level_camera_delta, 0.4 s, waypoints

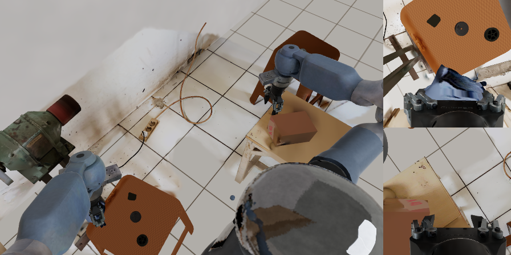R 336 1002 731, 0 100 1, -29 -1 96, 69. L -324 948 265, -20 98 -9, 51 3 -86, 88. Camera 1594, 0 84 54, 100 0 0

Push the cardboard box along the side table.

R509476510498499500499 L506548491500488494498
